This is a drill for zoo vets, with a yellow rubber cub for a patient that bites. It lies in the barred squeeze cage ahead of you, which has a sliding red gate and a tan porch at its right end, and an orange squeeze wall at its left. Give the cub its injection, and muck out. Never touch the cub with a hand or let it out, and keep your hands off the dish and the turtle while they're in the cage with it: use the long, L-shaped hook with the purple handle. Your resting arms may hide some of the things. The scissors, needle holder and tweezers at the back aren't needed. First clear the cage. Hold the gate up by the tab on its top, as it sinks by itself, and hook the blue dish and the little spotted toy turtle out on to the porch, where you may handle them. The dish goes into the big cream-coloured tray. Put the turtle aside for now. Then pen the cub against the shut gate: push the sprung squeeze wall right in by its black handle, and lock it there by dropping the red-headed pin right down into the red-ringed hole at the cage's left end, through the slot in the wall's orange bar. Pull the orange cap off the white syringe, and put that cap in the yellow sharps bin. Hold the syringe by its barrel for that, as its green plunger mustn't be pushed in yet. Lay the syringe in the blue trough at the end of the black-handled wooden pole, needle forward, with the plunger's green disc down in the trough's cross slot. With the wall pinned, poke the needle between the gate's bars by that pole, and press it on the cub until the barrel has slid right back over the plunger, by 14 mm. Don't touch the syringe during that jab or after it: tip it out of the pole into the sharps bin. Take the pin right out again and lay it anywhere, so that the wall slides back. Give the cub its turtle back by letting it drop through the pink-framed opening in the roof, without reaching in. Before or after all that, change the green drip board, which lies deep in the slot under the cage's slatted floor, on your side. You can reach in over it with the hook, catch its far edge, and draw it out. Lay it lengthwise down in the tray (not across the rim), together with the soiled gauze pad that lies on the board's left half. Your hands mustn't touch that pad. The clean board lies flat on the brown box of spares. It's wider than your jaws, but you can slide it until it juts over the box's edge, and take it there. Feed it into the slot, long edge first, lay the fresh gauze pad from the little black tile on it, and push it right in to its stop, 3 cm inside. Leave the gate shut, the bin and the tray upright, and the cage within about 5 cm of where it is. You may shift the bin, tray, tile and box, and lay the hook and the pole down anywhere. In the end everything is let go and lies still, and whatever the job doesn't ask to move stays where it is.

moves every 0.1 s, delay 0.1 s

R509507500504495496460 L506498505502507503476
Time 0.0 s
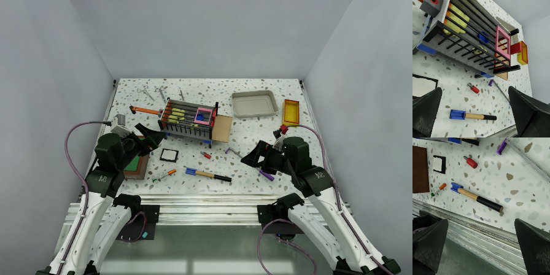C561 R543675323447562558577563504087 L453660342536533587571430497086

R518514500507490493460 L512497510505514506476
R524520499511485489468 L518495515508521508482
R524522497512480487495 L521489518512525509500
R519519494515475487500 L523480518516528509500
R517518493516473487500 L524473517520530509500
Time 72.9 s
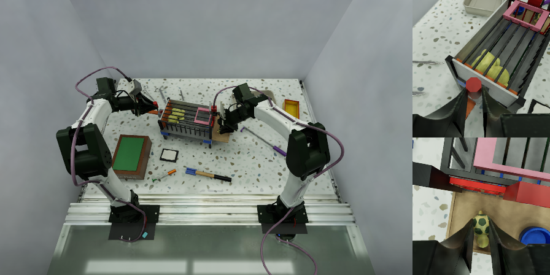C561 R515687365429571501502500600018 L445669387590524536538499407017

hold
R502485498 L504502501
R506470497 L508504502
R506470497 L508504502
R515473486502497500490 L508506501
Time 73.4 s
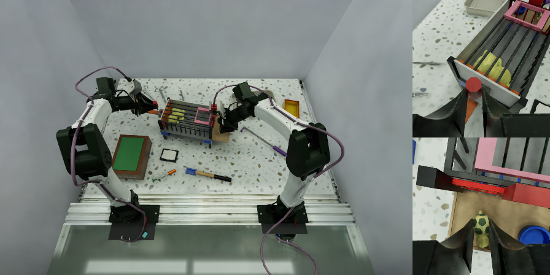C561 R515682366429570502502500600018 L445668388590523537538502407017

R527482475501495499490 L510509500
R536489468499493498490 L511512499497500500490
R539502462498491498490 L509512498496499501490
R538514457496489497490 L507512497496499501490
R535522455495489497490 L505512496496499501490
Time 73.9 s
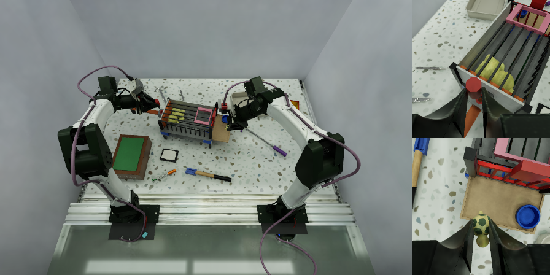C561 R525674358428570501495494600018 L447668389590522537537503407017

R530531458495488498490 L504512496496499501490
R525537462496488498490 L504512495495499501490
R520542465496487499490 L504512495495499501490
R517546467496487499490 L503511496496499501490
R514545468496487500490 L502507498497499501490
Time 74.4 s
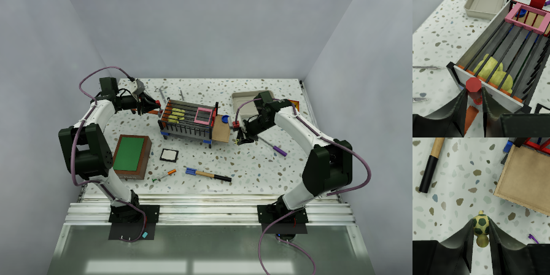C561 R534685346431572489482497598018 L448670388590523536537500407017

R513545468497487500490 L500502500
R511544474498488501490
R509541480498491501490
R507537485498493501490 L500498501
R506534487497495500490 L500498501
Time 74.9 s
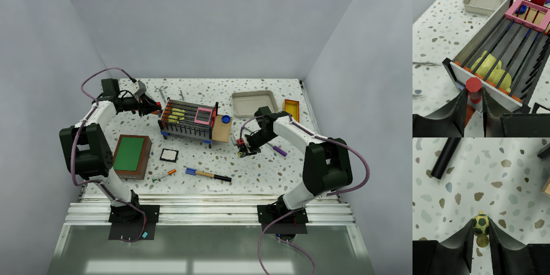C561 R537697339433571481470497595018 L448671388590525536538499407017

R505530488496496500490 L500498500
R505527489495498500490 L500498500
R504525490494499499490
R504525489494500499490
R504524488493501499490
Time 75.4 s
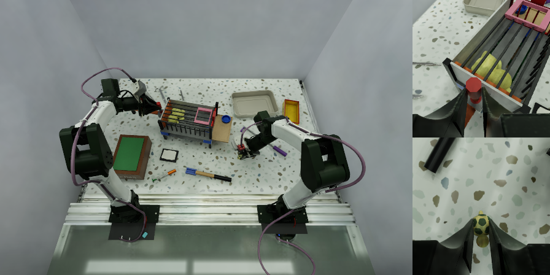C561 R538703339433571480466494594018 L448671388590525536538499407017

R504524487493501499490
R504524487493501499490
R504522487493501499490
R504519487493501499490
R504516487493501499490
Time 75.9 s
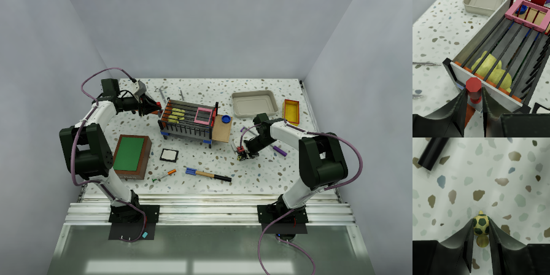C561 R538706339433571481466493594018 L448671388590525536538499407017

R504514487492501499490
R504514486492501499490
R504514485491501499490
R504512486492500499490
R503507491495500499490
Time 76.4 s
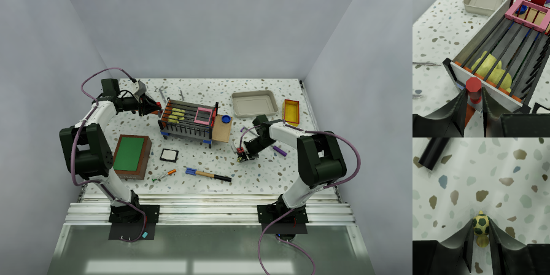C561 R538709337433571478466497594018 L448671388590525536538499407017

R502502495
R501499497
R501499497
R500499498
hold
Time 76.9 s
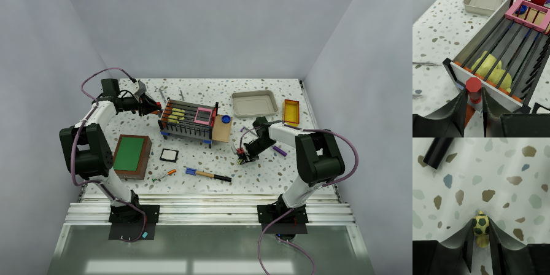C561 R539710336433571476466500594018 L448671388590525536538499407017

hold
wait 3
L500502500
L500505500
L500508500
L500511500
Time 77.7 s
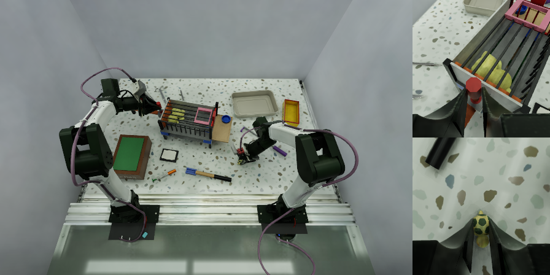C561 R539710336433571476466500594018 L448671388590525536538499407017

L500514500
L500517499
L500517498
L500516498
L500515498
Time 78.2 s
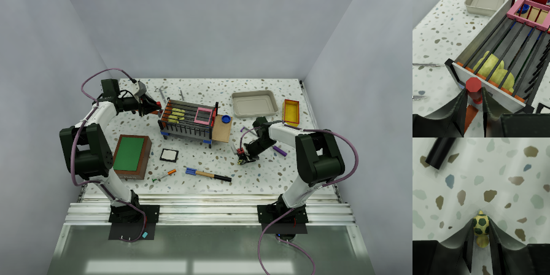C561 R539710336433571476466500594018 L448671389590524537538502407017

L500514498
L500514497
L500513497
L500511499
L500507500
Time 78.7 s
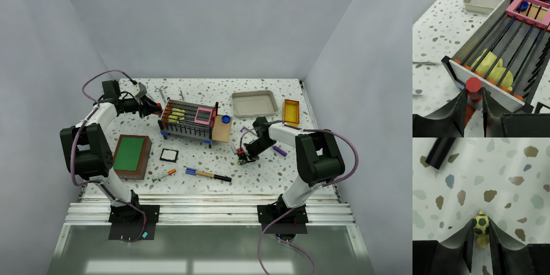C561 R539710336433571476466500594018 L448673388590524537538500407017

L500505501
L500502500
hold
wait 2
R500499501501500500525 L500500500501500500515
R500499501501500500525 L500500500501500500515
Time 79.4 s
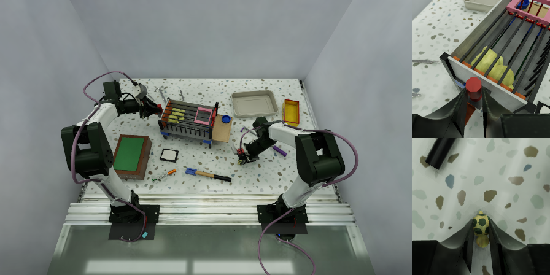C561 R539710336433571476466500594019 L448675388590525536538499407017

R500499501501500500523 L500500500501500500514
hold
hold
hold
hold
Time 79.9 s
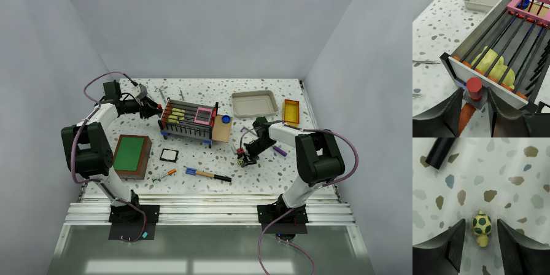C561 R539710336433571476466500594041 L448675388590524537538500407030

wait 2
R502485501 L491496497500496499500
R504470502 L483492494500492497500
R504463501 L480490493500490497500
R502460510499504500518 L468483494503487498526
R501463514497508500518 L460480496505486499526
R500469516495510500513 L458484495505487500519
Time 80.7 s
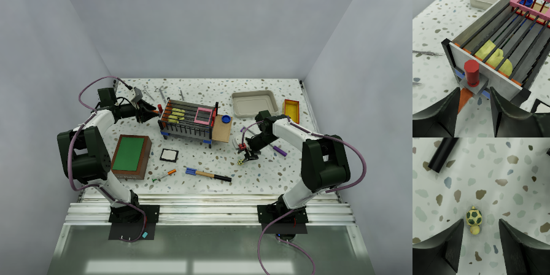C561 R538698340432571480467494594058 L441675385586522546547498412055

R498472523495513501500 L457490494504487500500
R495474528494515502500 L459496493503488501500
R493476534494517503500 L459500491502489501500
R494485526493514502500 L470498494502492501500
R493489527492514502500 L470503496502492501500
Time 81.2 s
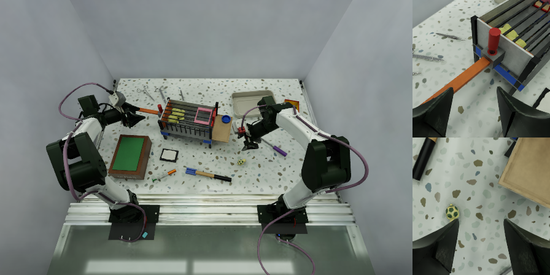C561 R536686351429570492481492598058 L424676382577521560561500421056

R492490529492515503500 L471509497500492501500
R489484538494517503500 L464515498500490501500
R487481544495518504500 L461519508499490502500
R486482546496518504500 L464525516498491502500
R485484547496518504500 L468529523497492503500
